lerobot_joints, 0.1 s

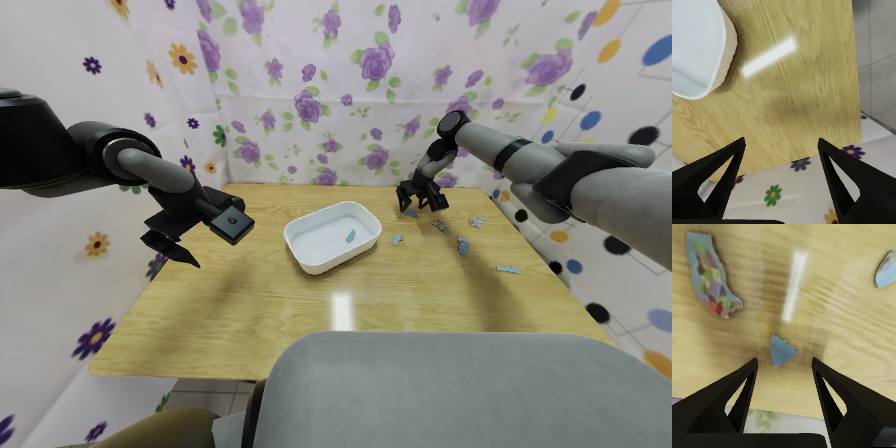R joints -62 24 -41 -57 -85 -89 -34, 556 -191 26, 1 -1 -100, -25 97 -1, 67. L joints -105 102 -95 -129 0 -7 -81, 290 288 155, 0 0 -100, -91 42 0, 89. Torso joints 448. Base. Camera 71 64 436, 70 0 -71, 1 -100 1
{"right_j1.pos": -62.2, "right_j2.pos": 24.3, "right_j3.pos": -40.6, "right_j4.pos": -57.4, "right_j5.pos": -85.0, "right_j6.pos": -88.8, "right_j7.pos": -33.7, "right_grip.pos": 74, "left_j1.pos": -104.9, "left_j2.pos": 102.1, "left_j3.pos": -94.8, "left_j4.pos": -128.9, "left_j5.pos": 0.0, "left_j6.pos": -7.1, "left_j7.pos": -80.7, "left_grip.pos": 99, "t1.pos": 447.8, "forward.pos": 0.0, "left.pos": 0.0, "turn_left.pos": 0.0}

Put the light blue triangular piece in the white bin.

{"right_j1.pos": -60.4, "right_j2.pos": 24.2, "right_j3.pos": -39.5, "right_j4.pos": -58.4, "right_j5.pos": -87.5, "right_j6.pos": -88.8, "right_j7.pos": -32.9, "right_grip.pos": 75, "left_j1.pos": -104.9, "left_j2.pos": 102.1, "left_j3.pos": -94.8, "left_j4.pos": -128.9, "left_j5.pos": 0.0, "left_j6.pos": -7.1, "left_j7.pos": -80.7, "left_grip.pos": 99, "t1.pos": 447.8, "forward.pos": 0.0, "left.pos": 0.0, "turn_left.pos": 0.0}
